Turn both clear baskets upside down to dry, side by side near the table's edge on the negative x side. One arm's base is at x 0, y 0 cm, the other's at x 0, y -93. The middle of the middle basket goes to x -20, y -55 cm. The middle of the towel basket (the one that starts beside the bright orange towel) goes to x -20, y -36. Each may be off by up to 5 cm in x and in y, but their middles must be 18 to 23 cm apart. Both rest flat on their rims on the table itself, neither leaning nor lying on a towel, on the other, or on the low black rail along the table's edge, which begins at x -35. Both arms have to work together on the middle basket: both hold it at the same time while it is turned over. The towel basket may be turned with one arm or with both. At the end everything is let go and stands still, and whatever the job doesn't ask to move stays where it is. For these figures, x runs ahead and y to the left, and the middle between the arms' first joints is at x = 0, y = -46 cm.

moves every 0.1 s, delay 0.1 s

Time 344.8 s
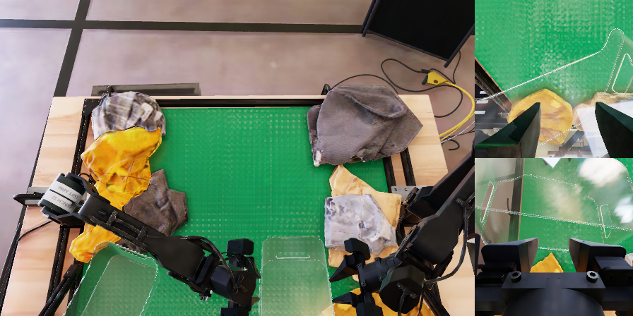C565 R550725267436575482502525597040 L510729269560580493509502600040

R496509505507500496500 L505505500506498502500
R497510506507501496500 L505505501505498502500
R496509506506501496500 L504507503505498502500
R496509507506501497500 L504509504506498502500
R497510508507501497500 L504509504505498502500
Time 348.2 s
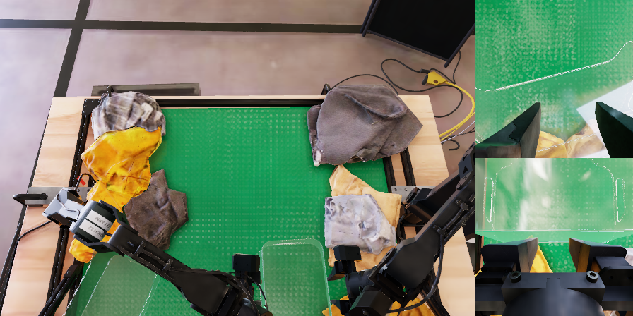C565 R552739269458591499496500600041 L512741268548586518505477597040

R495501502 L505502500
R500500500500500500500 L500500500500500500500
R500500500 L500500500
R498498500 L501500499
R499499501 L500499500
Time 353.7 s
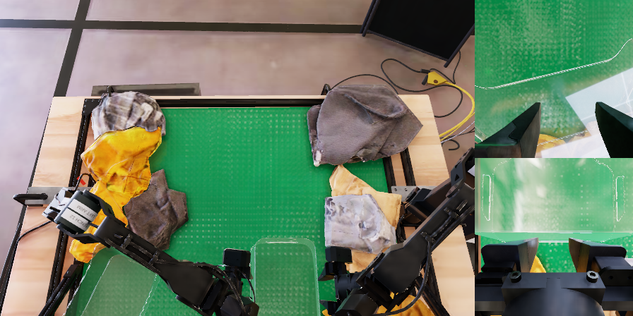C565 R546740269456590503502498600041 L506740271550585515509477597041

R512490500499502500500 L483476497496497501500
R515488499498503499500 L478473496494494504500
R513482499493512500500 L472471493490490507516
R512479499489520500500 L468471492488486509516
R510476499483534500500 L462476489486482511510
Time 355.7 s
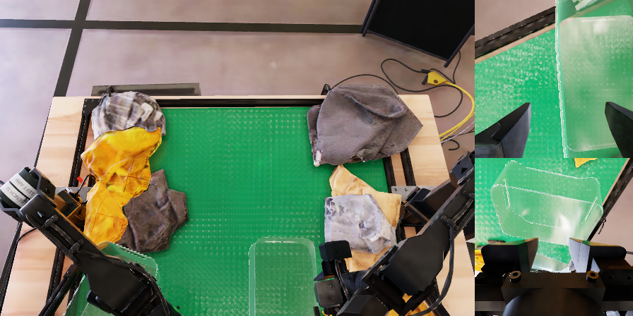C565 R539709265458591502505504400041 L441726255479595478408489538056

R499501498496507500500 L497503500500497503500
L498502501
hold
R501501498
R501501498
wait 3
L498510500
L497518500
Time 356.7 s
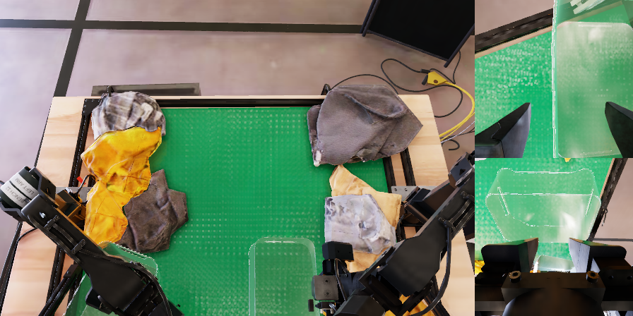C565 R539709264458591501499501400041 L440727255478595478408487536056

L495529501
L495535501
L496528501
L498518500
L499507500499500500460
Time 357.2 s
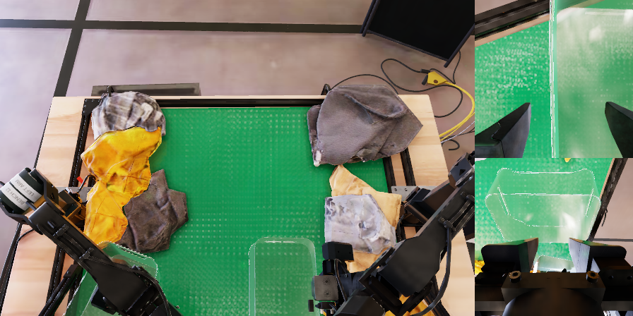C565 R539709264458591501499501400041 L437740255478595478408487537056

L499503501500500501460
L500500500500500500460
L501499499500500500477
L499500499500500500490
L496501499
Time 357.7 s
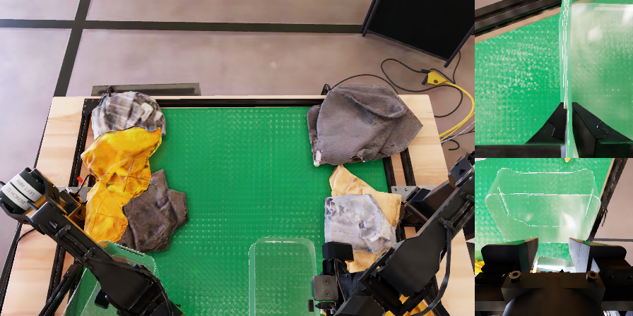C565 R539709264458591501499501400041 L439741255480595477407490536003

L496501500
L496501500
L495501500
L496501500
L495501500
L496501500
L496501500
L495501500
L496501500
L496501500
L497494500
L499486500
L515475503500498502499
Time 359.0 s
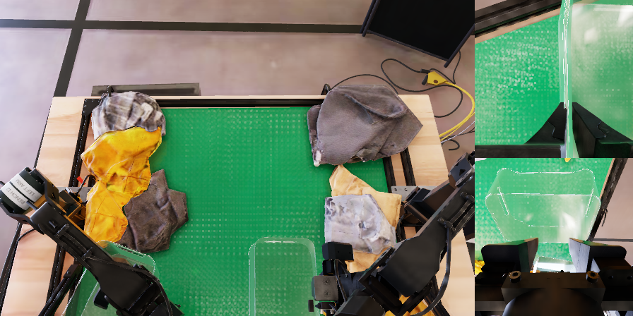C565 R539709264458591501499501400041 L439740255480595477407489536003

L530468506499496501498
L549473510499490500499
L558482512500487500499
L562494513500485500499
L562501513500485500499
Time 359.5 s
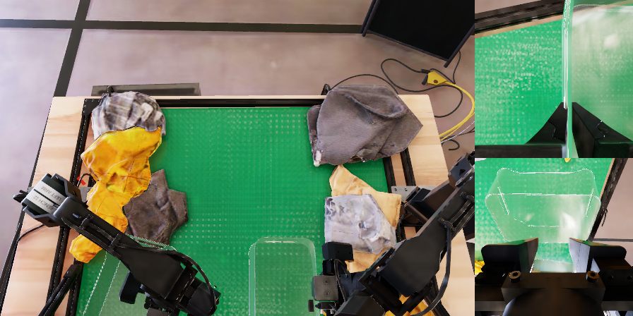C565 R539709264458591501499501400041 L459729259481595474404487523002

L555510512500485500499
L550516510500486500499
L535522507500491500499
L523523504500496499499
L510518502
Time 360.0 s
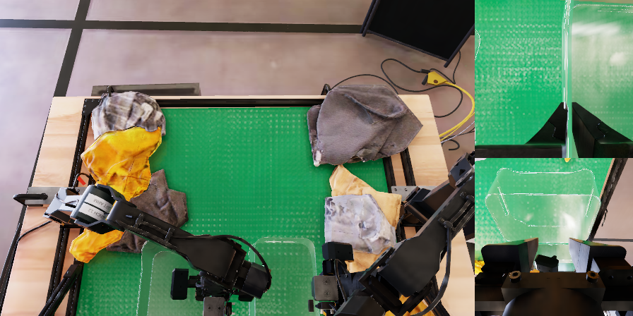C565 R539709264458591501499501400041 L482737264486595471401486501002

L504513501
L501505500
hold
hold
hold
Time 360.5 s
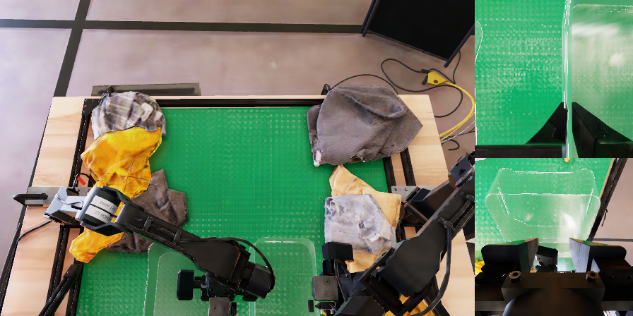C565 R539709264458591501499501400041 L484741264487595472401487501002

L500500500500500500539
L500500500500500500539
L500500500500500500529
L500500500500500500509
hold
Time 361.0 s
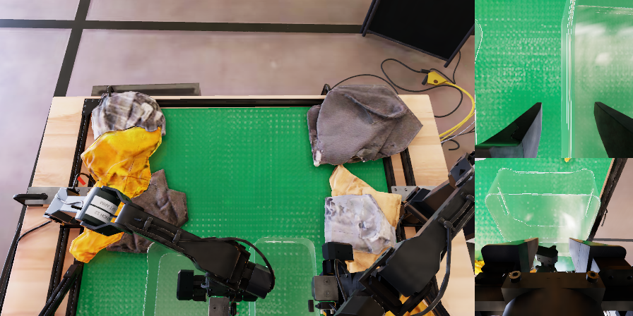C565 R539709264458591501499501400041 L484741264487595471401486501039

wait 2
L500495499
L499490500
L494478500498493498500
L490468500497486496500
R495500500 L478466499495475493500
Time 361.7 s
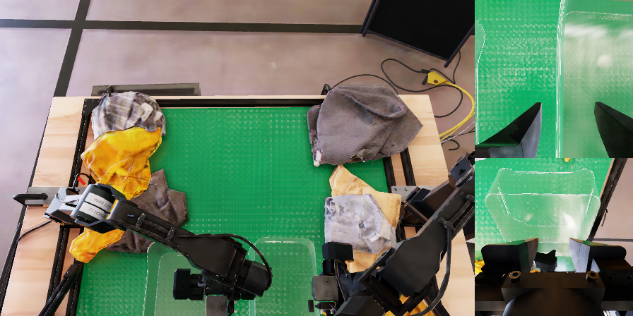C565 R539709264458591501499501400041 L483735264490595470401488496039

R489501500 L468468499494467491500
R476502500 L459477499493461489500
R465504499500499500500 L457482500492459488500
R452507500 L453491501492459488500
R445510499500499501500 L453494502492458488500
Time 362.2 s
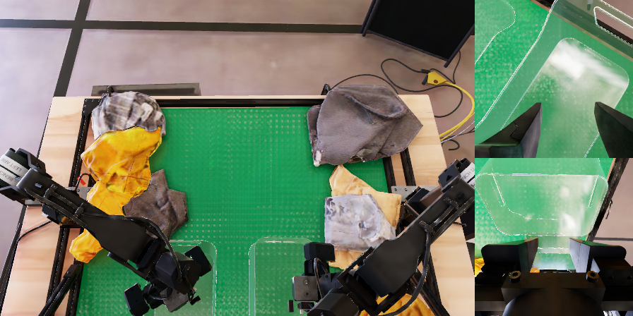C565 R525711264458591501500501400041 L462721264533589467425503434039

R440514500 L453501502492458488500
R439517500 L454504503492458488500
R447523499500499500500 L461509503493461489500
R453526499 L469510502493465490500
R469522499 L481509503496475493500
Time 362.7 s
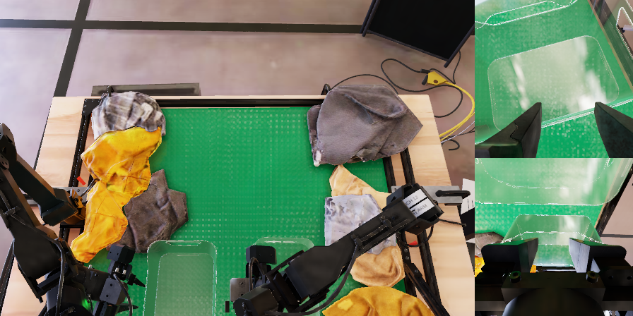C565 R499720264458591501500501400041 L443723264563577490479505402039

R482515500 L489507502497484495500
R493506500 L496504501499493498500
R497502500
hold
hold
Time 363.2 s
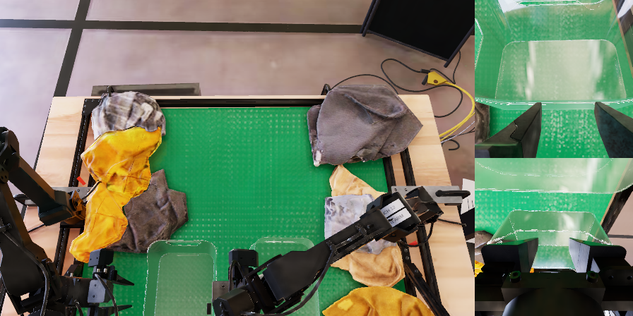C565 R493726264458591501501501400041 L439725265569572501499502400039

hold
R497508500 L499509500
R494515500 L498518500500501500500
R489528500 L499532501
R486535498500501500500 L501540501
R484534499 L505539501
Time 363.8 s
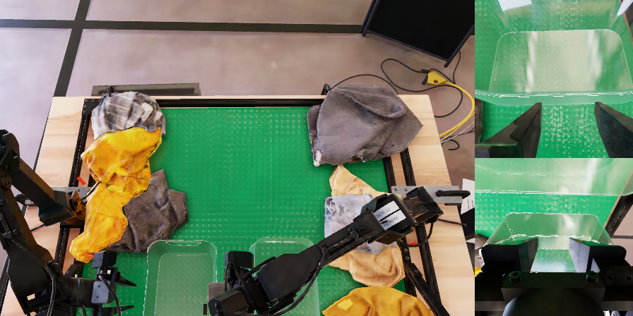C565 R489735264458591501501501400041 L438736265569572500498502400039

R485529500 L509534501
R488519500 L511521501
R491511500 L509512501
R496505500 L505504500
L501502500
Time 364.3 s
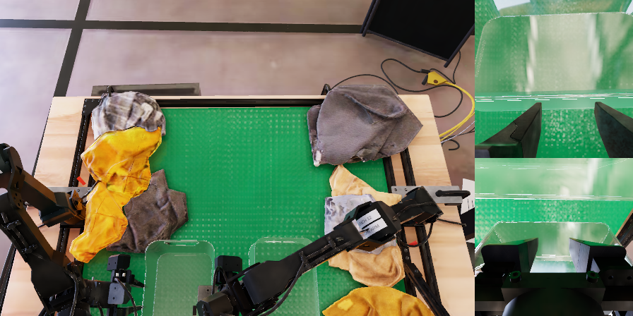C565 R484744264458591501500501400041 L442746265569572500498502400039

hold
hold
hold
R501500500 L499501501
R500500500 L500500500
R499500500
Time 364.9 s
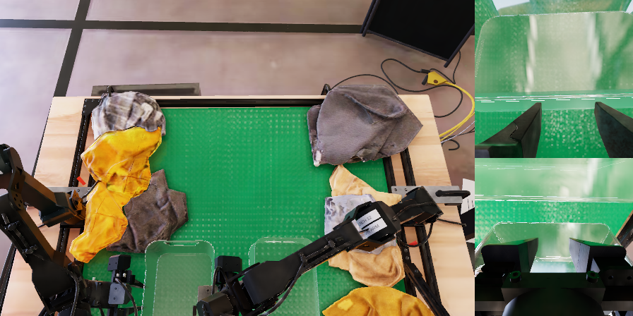C565 R484745264458591501500501400041 L442746265569572500498502400039

R498500499
R497500500 L502499500
R497500500 L502500500
R497500500 L503500500
R495500501 L504500500
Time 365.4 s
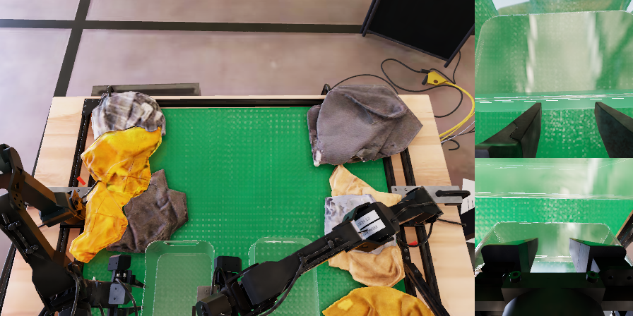C565 R484745264459591502500502400041 L442746265569573500498503400040

R495493501502501504500 L504493503502502497500
R496487501503503507500 L502487506503503495500
R496482503505504511500 L503481509504504493500
R495477506505505513500 L504477510504505491500
R497475508507505514500 L506476512505505491500
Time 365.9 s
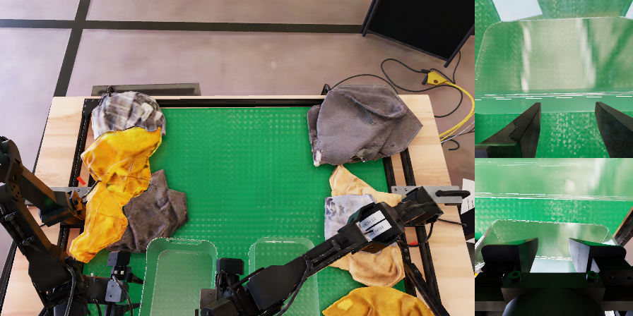C565 R484741264452588507497506400041 L442742268572569499492507401040

R497473509508505516500 L507474513506505490500
R497472511509505517500 L507473514507505489500
R498471514510504517500 L507473516507505488500
R499471515511503516500 L507473516507505488500
R499471516512502516500 L506472516507505488500
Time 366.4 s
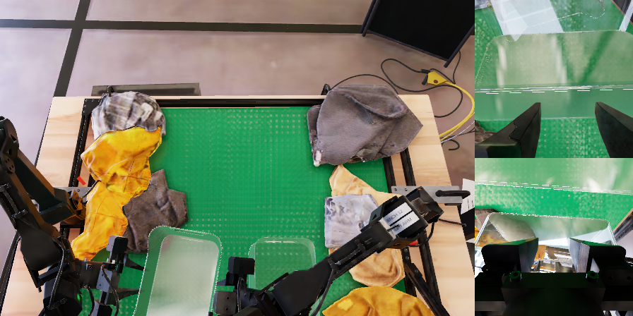C565 R485730266433571521490520402040 L445731275582557497482521404040

R499472517513502515500 L506473516508505488500
R500474517514501513500 L505474516509505488500
R500474517514500511500 L504475516510504489500
R500476518514499510500 L503476515510504489500
R500478517514498509500 L503478514510504489500
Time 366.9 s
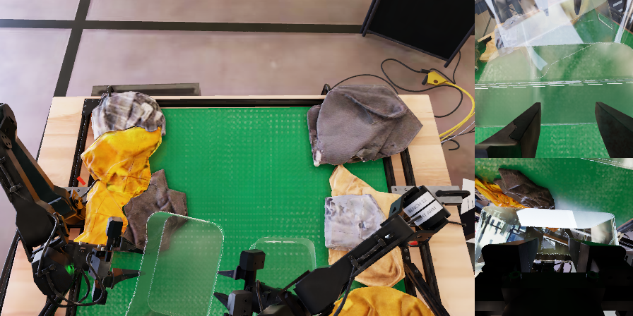C565 R486717272419548533486539409040 L447719282591540496479540411040

R500481517515498507500 L503480513511504490500
R500481516515497506500 L502481511512504490500
R499483516515497505500 L502482510513504491500
R499485514516496503500 L501484509514504491500
R498486512517496503500 L500486508514504491500
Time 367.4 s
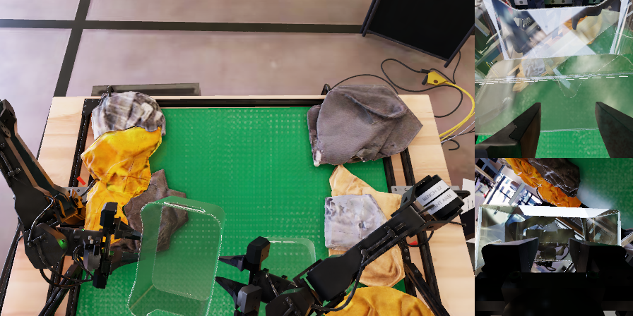C565 R487708278412529538486560421040 L448709289597525497482561423040

R497487511517496502500 L499487505514505491500
R497488509517495502500 L499488504515505492500
R496490507518495501500 L498490502516505492500
R496491506518495501500 L498491501516505493500
R495492503518494501500 L497491500516505493500
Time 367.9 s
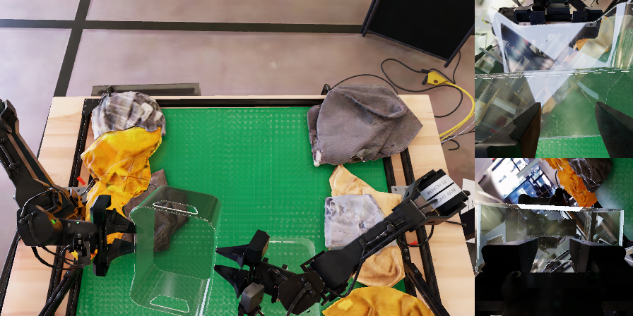C565 R486702282408515536490581442040 L447703291599510493487580441040

R495493501519493501500 L498493498517506493500
R493494500519493500500 L497495496518506493500
R493495499519493499500 L497496495519506494500
R494496499518493499500 L497496494518506495500
R494496498518493499500 L497497493518507495500
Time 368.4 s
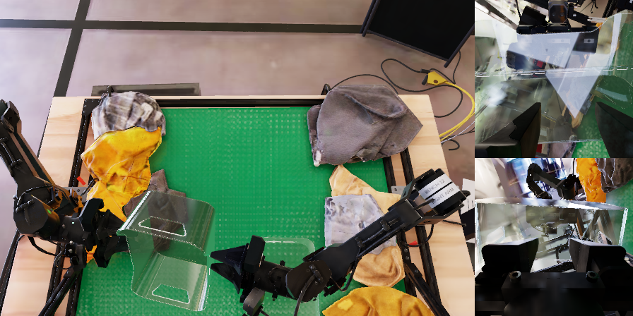C565 R484699280403504526496595469040 L446699290599502485493595468040

R493497497519493499500 L496498491518507495500
R493498497519492498500 L495499491519507495500
R494498496518492498500 L496500491519507496500
R494498495518492497500 L497500490518507497500
R494498494517491497500 L498500489518507498500
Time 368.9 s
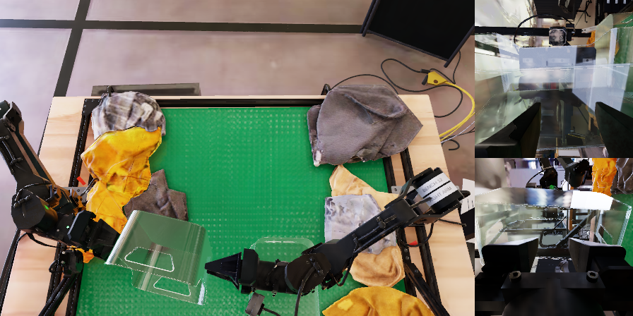C565 R482698276401502511502600501040 L444698286596500472500600499040

R494497494517491497500 L498500490518507497500
R495499494517491496500 L498502490518506498500
R495498493517490495500 L499503490518506499500
R495499494516490494500 L500503490518506499500
R496500494516491494500 L500504490518507499500
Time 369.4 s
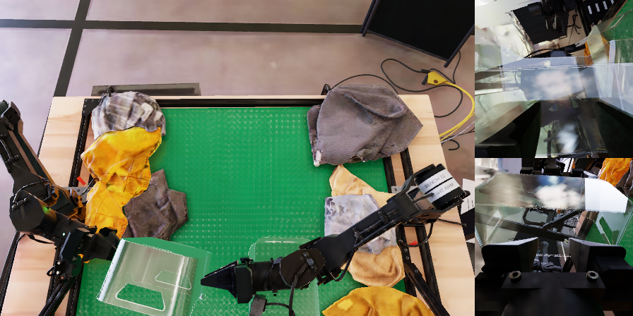C565 R480699270401510492508595531040 L442698280592506461506596529040

R496500496516491494500 L501506490518506500500
R496501497515491494500 L501507491518506501500
R497502498515491493500 L502507492518506502500
R497501500515492493500 L503508493518505502500
R498502501516492493500 L504509494518504503500
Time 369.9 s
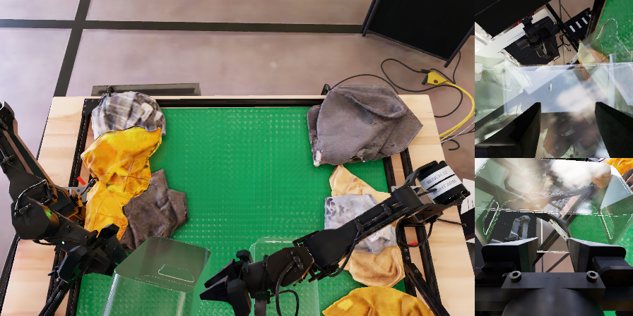C565 R480703265406528479511581557040 L442700275586520453511583555040

R498503501515492493500 L504510495519504503500
R499504503515492492500 L505510496518504504500
R499504503515492492500 L505512497518503505500
R500506504515493492500 L506513498518502505500
R500508504515493493500 L507514499518502505500
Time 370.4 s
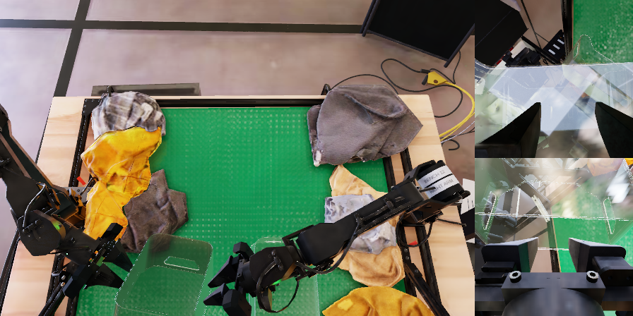C565 R482708265417550474512561579040 L443706271579540454512563577040

R499502504509496497500 L506508501511501503500
R499503504508496496500 L506508501509500503500
R499505503509496494500 L507511500511500505500
R499504504509496495500 L507510501511499504500
R500505504508496495500 L507510501511499504500
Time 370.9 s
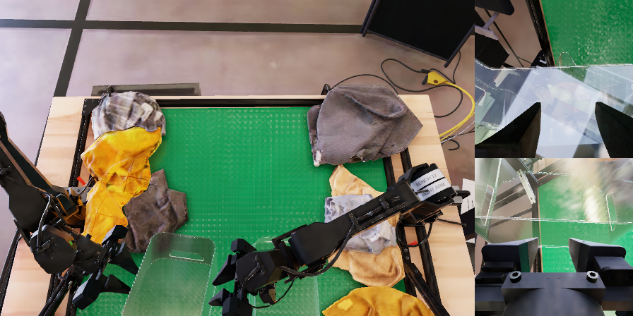C565 R484714265428565476510544589040 L445713270573557461512546588040

R500507503509496495500 L508512501511499504500
R500507503509496494500 L509511502511499504500
R500508502508496494500 L509511502510499504500
R500508503508496494500 L510511502509498504500
R501509502508496494500 L510512502509498504500
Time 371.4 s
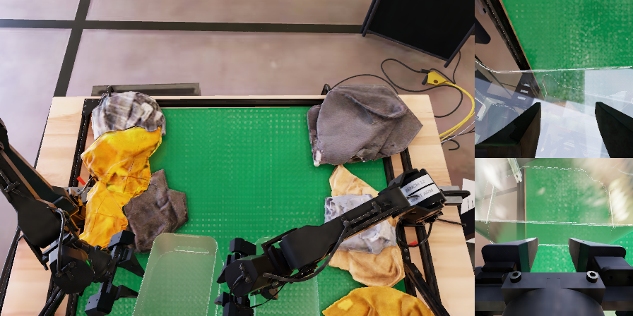C565 R487720266439577481507529596040 L447720269565570472510529595040

R499505502506498497500 L508507502506498502500
R499505501505498497500 L508506502506498502500
R499507502506498496500 L509508501507498502500
R500509502506498495500 L510510501508498503500
R499506501505498496500 L509507502506498502500
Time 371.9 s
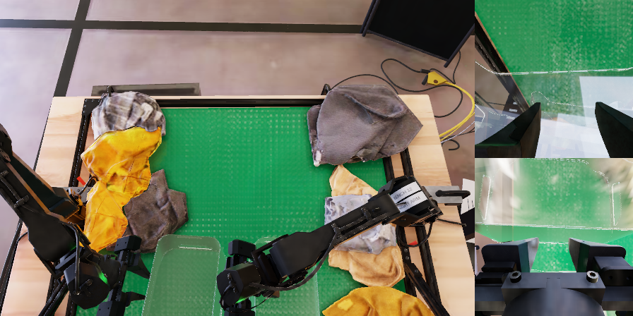C565 R489726267450586488505517598040 L449727269560578482508517598040

R498505501504498497500 L508506502505498501500
R498505501504498497500 L508506501504498501500
R498505502504499497500 L508506501504497501500
R498504502504499498500 L508504502504497501500
R497503502503499499500 L508503502504498501500
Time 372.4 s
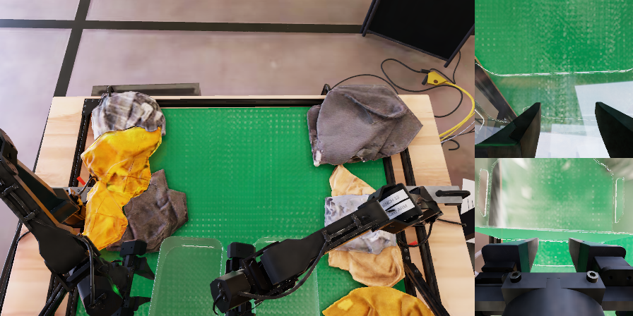C565 R491731268459591493502509600040 L450732269555583489507508599040

R496500501 L507501502
R496499500502500500500 L507501501502498499500
R496500501502500499500 L507501502502498499500
R496501501502500499500 L508501501502498500500
R496502501502500500500 L507501501
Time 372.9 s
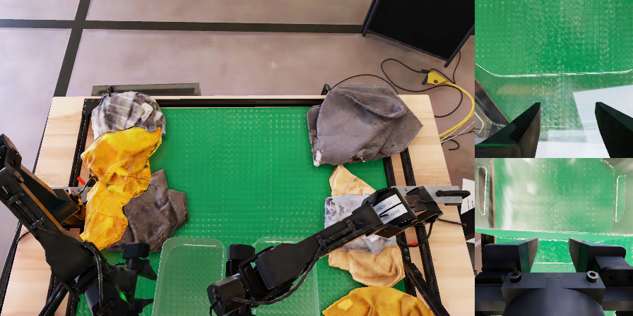C565 R492734268464593497501504600040 L451735269552585494506504600040

R496501501501499500500 L507500501501498499500
R496500501501499500500 L507501502502498499500
R496500501501499500500 L507501501502498499500
R496498501 L507499501
R495499501501500501500 L507499502501497499500
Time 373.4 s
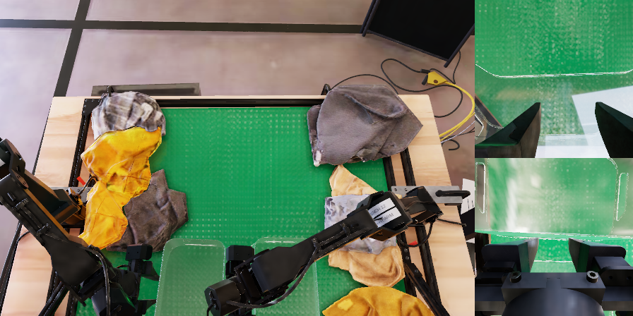C565 R492736268468595499500501600040 L452737269550586497505501600040

R495500501 L507500502501497499500
R495500501501500500500 L507500501501498499500
R496501501501500500500 L507500501501498499500
R495500501501499500500 L507500501501498499500
R495499501 L506499501
